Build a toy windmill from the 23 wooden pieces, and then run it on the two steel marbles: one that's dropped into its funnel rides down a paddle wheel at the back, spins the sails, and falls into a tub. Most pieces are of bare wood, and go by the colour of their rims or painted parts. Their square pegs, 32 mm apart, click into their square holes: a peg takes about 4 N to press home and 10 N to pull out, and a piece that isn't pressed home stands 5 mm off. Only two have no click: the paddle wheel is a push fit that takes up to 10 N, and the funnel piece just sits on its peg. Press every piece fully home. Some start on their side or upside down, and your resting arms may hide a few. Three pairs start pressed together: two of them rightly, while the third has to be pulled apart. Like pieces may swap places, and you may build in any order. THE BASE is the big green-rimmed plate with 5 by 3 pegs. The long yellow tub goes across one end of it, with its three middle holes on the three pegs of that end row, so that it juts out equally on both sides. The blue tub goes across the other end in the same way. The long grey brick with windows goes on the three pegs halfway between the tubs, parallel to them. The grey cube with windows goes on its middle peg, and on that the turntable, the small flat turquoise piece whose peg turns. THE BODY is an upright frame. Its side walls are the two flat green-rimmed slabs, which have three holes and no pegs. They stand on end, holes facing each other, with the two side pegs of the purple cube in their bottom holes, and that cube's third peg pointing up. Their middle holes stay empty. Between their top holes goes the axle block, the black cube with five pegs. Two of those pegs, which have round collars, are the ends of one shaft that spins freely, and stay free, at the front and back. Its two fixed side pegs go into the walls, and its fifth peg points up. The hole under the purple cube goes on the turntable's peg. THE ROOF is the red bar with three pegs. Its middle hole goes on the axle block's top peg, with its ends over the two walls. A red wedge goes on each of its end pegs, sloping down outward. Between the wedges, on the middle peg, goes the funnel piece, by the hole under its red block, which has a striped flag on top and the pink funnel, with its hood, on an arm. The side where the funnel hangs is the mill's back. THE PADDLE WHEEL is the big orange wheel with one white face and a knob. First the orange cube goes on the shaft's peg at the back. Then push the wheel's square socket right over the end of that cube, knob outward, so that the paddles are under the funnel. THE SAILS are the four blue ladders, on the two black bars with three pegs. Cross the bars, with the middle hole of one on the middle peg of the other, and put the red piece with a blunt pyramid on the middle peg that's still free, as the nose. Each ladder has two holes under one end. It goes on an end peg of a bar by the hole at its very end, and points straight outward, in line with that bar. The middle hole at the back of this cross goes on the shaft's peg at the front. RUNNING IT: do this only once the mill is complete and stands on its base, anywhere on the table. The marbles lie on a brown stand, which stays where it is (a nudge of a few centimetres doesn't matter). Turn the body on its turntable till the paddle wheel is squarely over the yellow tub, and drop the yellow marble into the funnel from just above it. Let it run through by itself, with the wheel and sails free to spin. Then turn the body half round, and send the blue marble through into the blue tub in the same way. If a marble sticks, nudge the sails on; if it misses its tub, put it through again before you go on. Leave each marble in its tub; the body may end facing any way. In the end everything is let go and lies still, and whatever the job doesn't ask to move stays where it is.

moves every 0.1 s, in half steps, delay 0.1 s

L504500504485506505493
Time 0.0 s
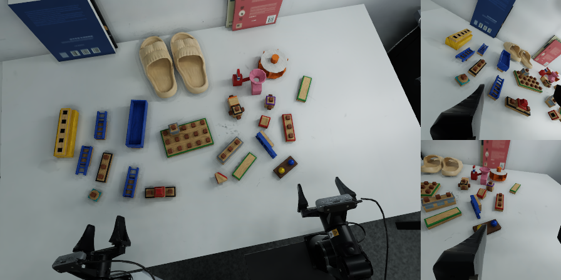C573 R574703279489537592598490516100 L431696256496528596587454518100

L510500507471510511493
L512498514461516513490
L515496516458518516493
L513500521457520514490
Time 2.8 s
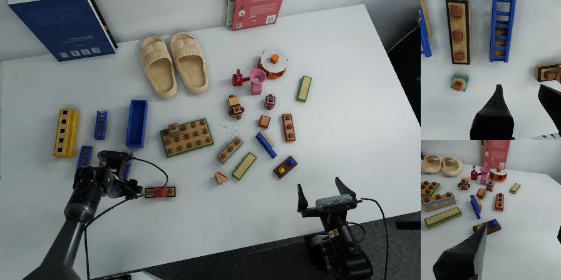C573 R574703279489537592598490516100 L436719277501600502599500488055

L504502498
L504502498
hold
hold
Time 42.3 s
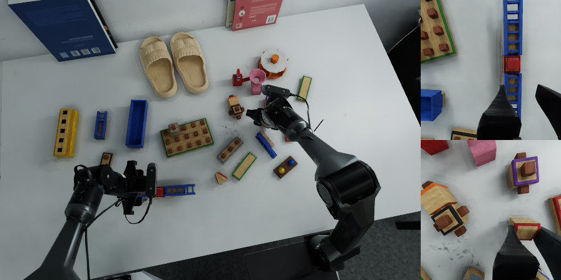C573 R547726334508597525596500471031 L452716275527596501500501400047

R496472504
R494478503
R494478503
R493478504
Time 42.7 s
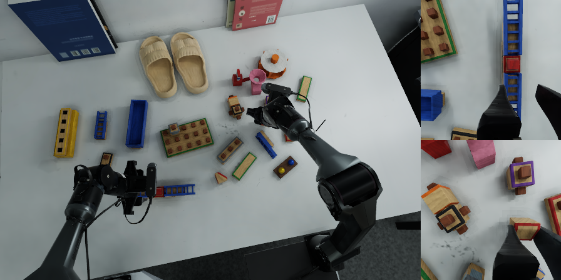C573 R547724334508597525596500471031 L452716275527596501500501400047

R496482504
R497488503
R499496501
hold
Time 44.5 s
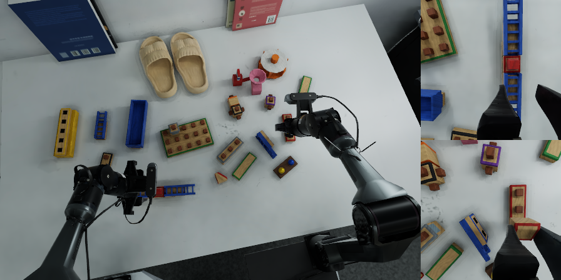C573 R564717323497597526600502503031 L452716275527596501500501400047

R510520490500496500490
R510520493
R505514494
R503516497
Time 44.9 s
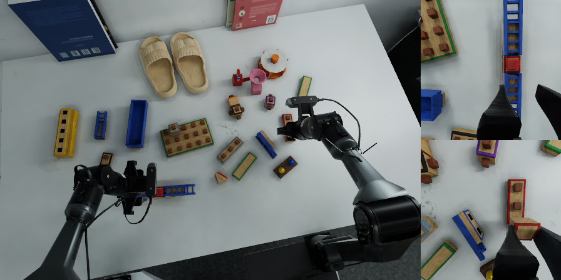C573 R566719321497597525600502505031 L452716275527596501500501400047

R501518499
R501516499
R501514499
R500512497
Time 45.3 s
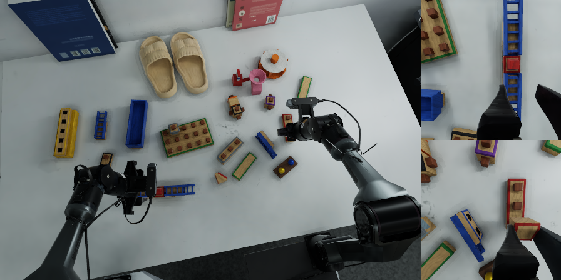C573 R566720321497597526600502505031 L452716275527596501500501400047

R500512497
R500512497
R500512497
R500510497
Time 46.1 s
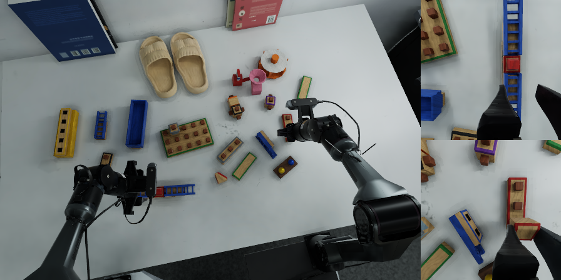C573 R566721321497597526600502505031 L452716275527596501500501400047

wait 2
R500506500
R500510500
R500510500
R500508500
R500508500
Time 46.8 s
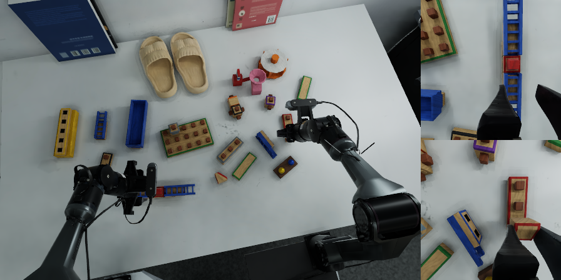C573 R566722321497597526600502505031 L452716275527596501500501400047

R500510497
R500512500499498499490
R500514503
R501522493493498499490
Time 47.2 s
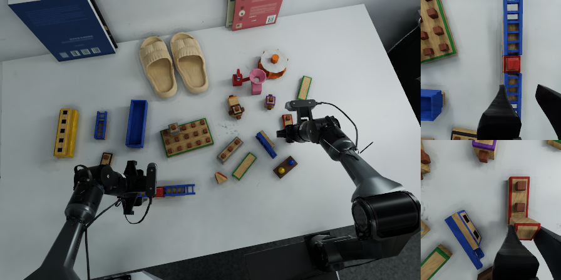C573 R566724321497597526600502505031 L452716275527596501500501400047

R501528484489498498490
R504532479486498498490
R502526480489498498490
R502524480489498498490
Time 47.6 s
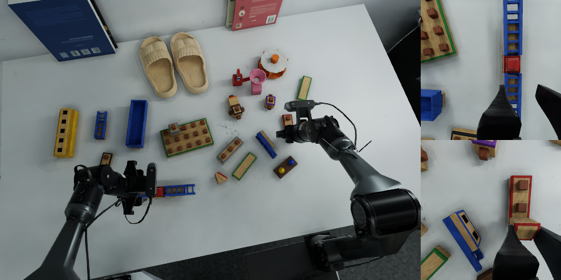C573 R566725321497597525600502506031 L452716275527596501500501400047

R502524480489500498490
R502524480489500498490
R502524480489500498490
R501510493496500499490
R497494506503500500490
R499496504
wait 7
R497500500
R498502496499498499490
R498502496499498499517
R500502497499498499517
R501502496499500499511
hold
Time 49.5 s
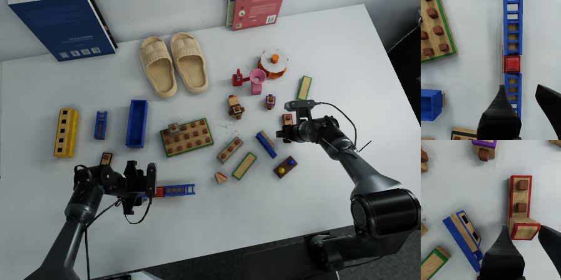C573 R566725321497597525600502505046 L452716275527596501500501400047

hold
hold
R501456490
R501410482
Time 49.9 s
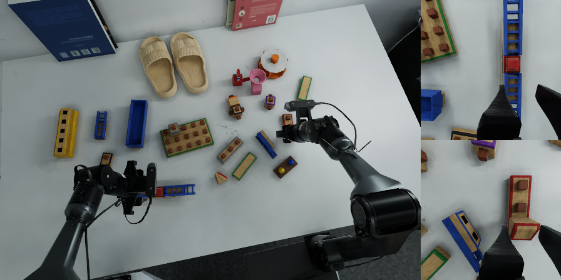C573 R567725321497597525600502505046 L452716275527596501500501400047

R500418486
R501448493
R501480499
R500488500
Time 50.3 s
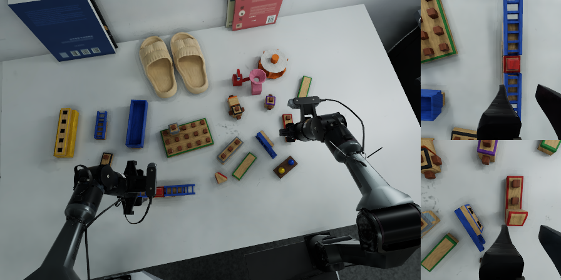C573 R567716319497597524600501506046 L452716275527596501500501400047

R500488500
R500488500
R500490503
R500492503
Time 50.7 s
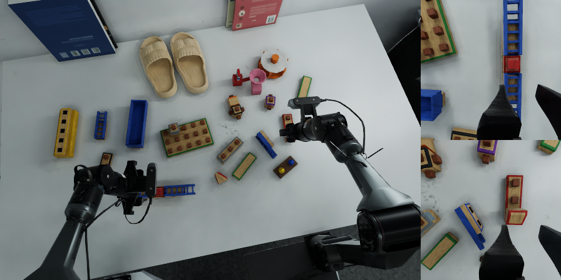C573 R567715319497597524600501506046 L452716275527596501500501400047

R499496501
hold
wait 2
R475500512496512510500
R453500524492524520500
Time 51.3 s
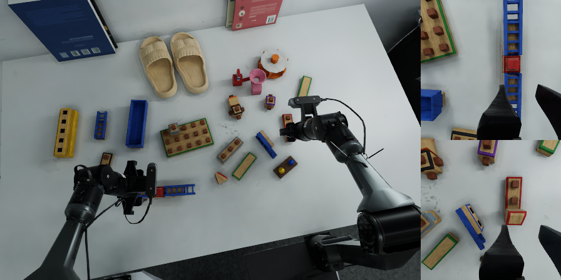C573 R566714319497597525600502505046 L452716275527596501500501400047

R433504531487534529500
R423512530483538533500
R420514527480538533500
R419512525478538532500
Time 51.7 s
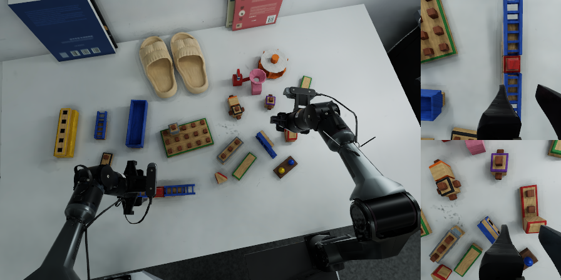C573 R558713324490597522599512491046 L452716275527596501500501400047

R416512523478538532495
R413512520477538531495
R411512519476538529500
R411512516474538531500
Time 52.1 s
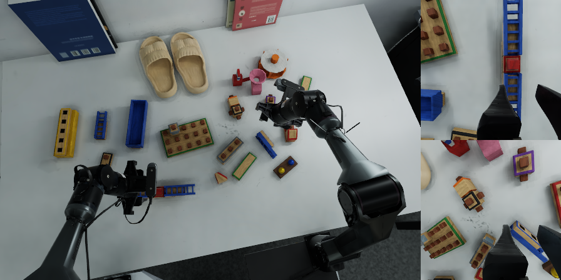C573 R544714330477596516590527466042 L452716275527596501500501400047

R410512514471536531500
R410512512471536531500
R407512509470534529500
R405512505468534528500
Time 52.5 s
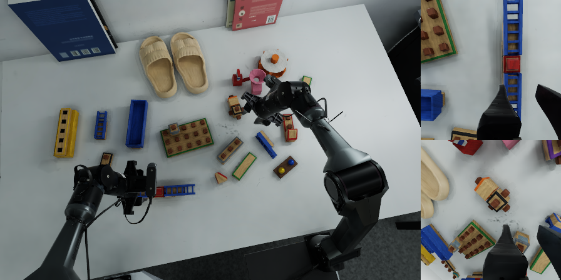C573 R529714334465593510576534445042 L452716275527596501500501400047

R405512502466532528494
R405510499464532527494
R405510496461530527500
R405510493460530525500
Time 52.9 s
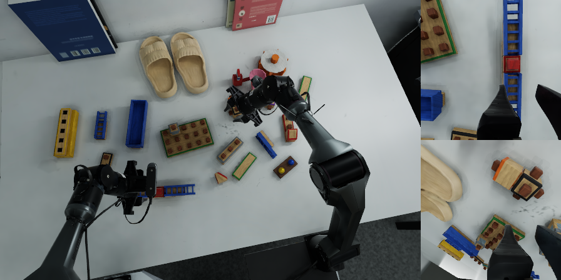C573 R516715336455589504562534429037 L452716275527596501500501400047

R406508489458528524500
R406508486458528524500
R437508488471518517500
R443508485471516514500
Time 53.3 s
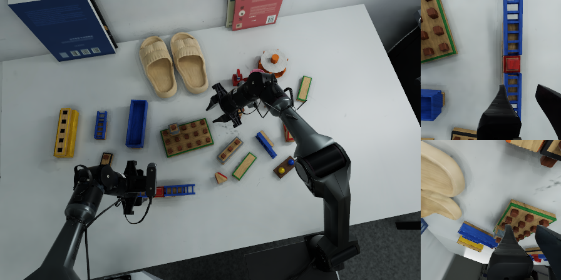C573 R500716335443582495543524413037 L452716275527596501500501400047

R446508485472514512500
R446506488471516514500
R461508489478510509500
R466508487481508509500
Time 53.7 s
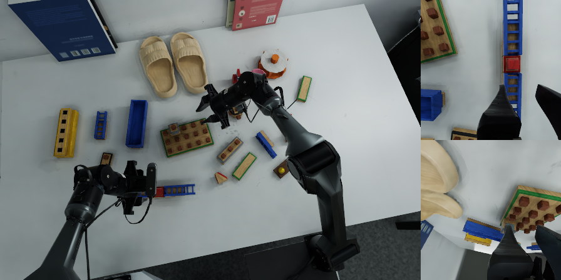C573 R492716334438578490535516408037 L452716275527596501500501400047

R468506487482506508500
R470506488482506508500
R473506488483506506500
R476508488483506506500
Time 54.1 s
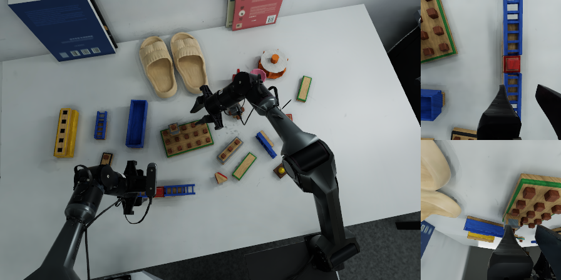C573 R488716333435575487531510406037 L452716275527596501500501400047

R476508488483506506500
R477506489483506506500
R480506489486504506500
R484506491490502505500
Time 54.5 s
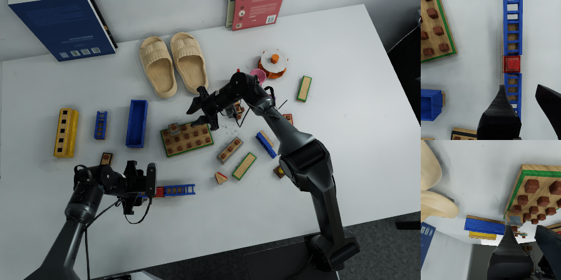C573 R485716332433573485528506404037 L452716275527596501500501400047

R490506493492502503500
R493506493492502503500
R494508495493502502500
R494508495494500503500
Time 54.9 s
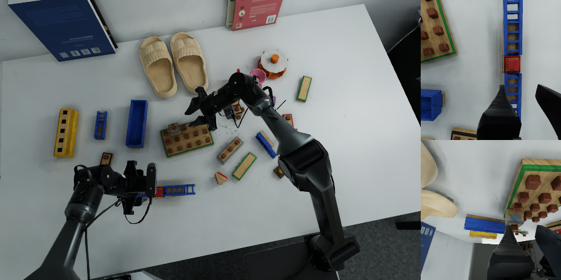C573 R483716332432572484527504404037 L452716275527596501500501400047

R496508496494500503500
R496506496
R498504496
hold
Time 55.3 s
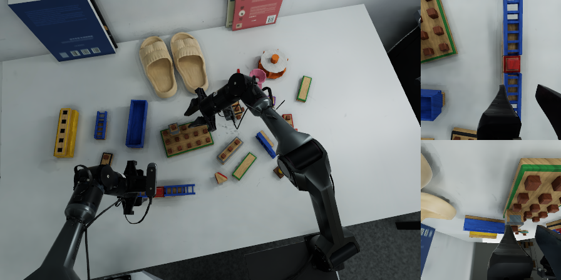C573 R483717331432571483527502404037 L452716275527596501500501400047

hold
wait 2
R494518497
R487532496
R484538496
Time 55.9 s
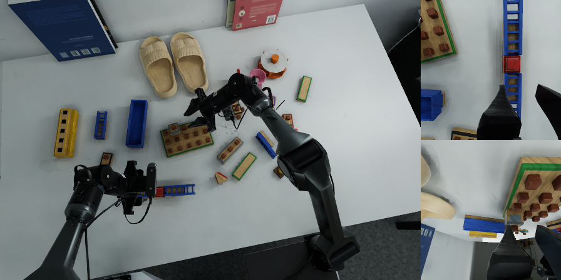C573 R482718331431570482527502404037 L452716275527596501500501400047

R486538498
R487532502
R489526503
R492520503
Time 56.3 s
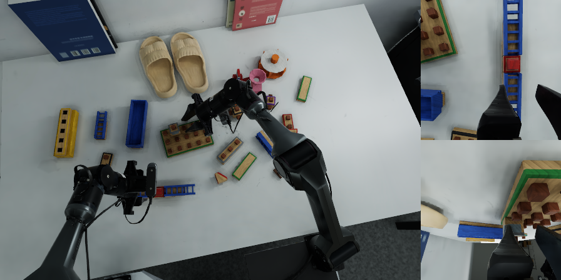C573 R480723329432570480528501404037 L452716275527596501500501400047

R492520503
R492520503
R492520503
R494518503
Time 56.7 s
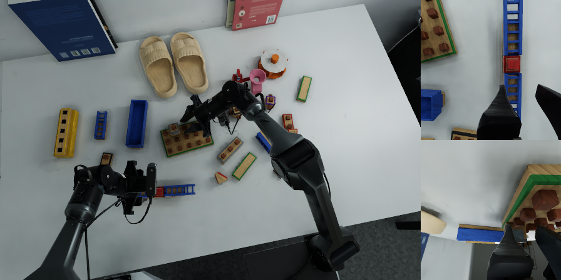C573 R479725329432570481528501404037 L452716275527596501500501400047

R496514502
R497510503
R499508504501502499463
R499506504500502500463
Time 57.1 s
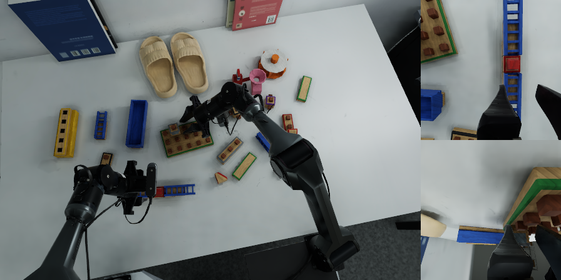C573 R478727329431570481527501404029 L452716275527596501500501400047

R499506504500502500479
R500504503501502499488
R500504503500502500488
R501504501500502500488
hold
R501504501
R501504501
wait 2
L507490528503496497500
L516482556505492494500
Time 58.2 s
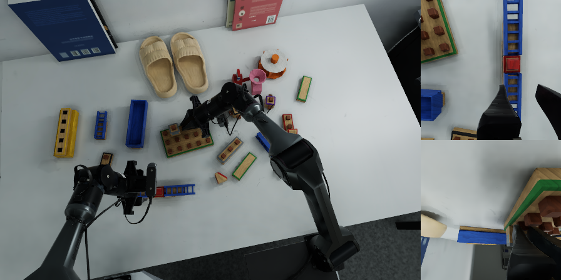C573 R478727329431570482527501404013 L452716275527596501500501400047

L519478570507488493500
L524484574504486490500
L525486576501486487500
L527488574501488487500
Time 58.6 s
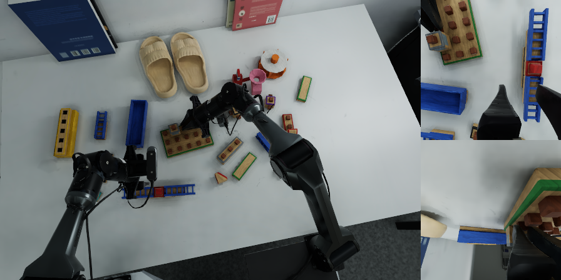C573 R478727329431570482527501404013 L454712288529595508506507400047

L529492574500486486505
L530494577499486483505
L528496573498486485500
L529502574497486483500
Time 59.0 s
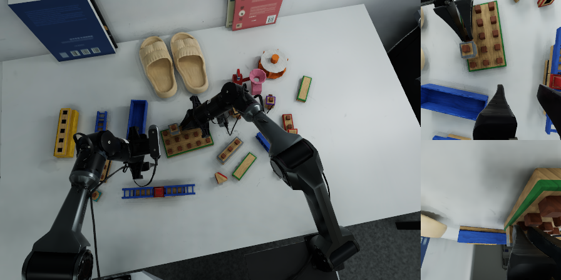C573 R478727329431570482527501404013 L458709302535593513512509401051

L531508573497486483500
L529510568495486485500
L523510546495490487500
L520514535494492489500
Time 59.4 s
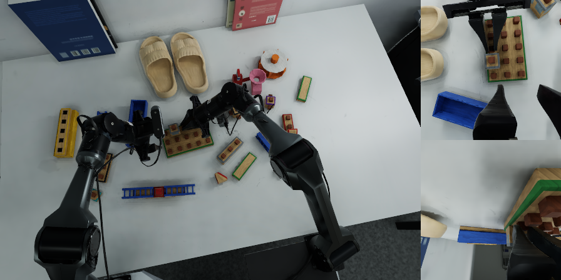C573 R478727329431570482527501404013 L462710314540590516520508402051

L519518529494492489500
L519518529493492490500
L516518526493492490500
L513514521493494490500
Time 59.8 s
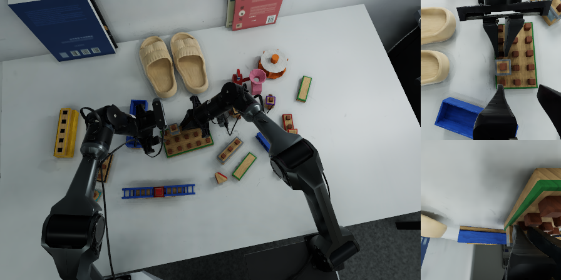C573 R478727329431570482527501404013 L464712319543589516523506403051

L512512517494496492500
L512512514494496492500
L512512514496496493500
L512512514496494493500
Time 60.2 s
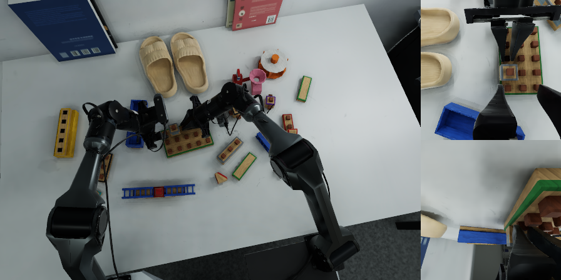C573 R478727329431570482527501404013 L466713322546588515525504403051

L512510511496494493500
L509508505496496496500
L507506504
L506504503
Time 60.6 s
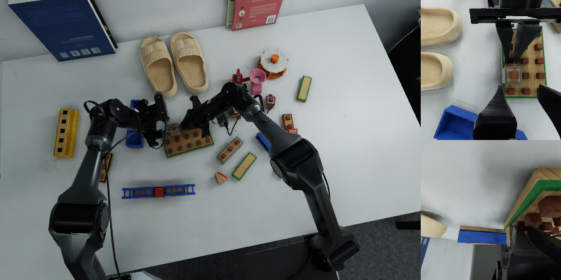C573 R478727329431570482527501404013 L466715324547587515527502404051

L506504500
L504506498
L503506497
L503506497
